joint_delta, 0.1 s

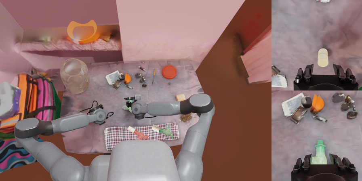R joints 17 62 -87 101 137 6 49, 471 3 77, 40 19 -90, 7 -98 -18, 51. L joints -7 -36 78 -113 53 17 70, 424 264 96, 39 22 -89, -50 87 0, 57. Camera 76 -20 1355, 36 -1 -93, -1 -100 1

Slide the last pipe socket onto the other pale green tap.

R481516497463494500483501 L522482517524532523484501
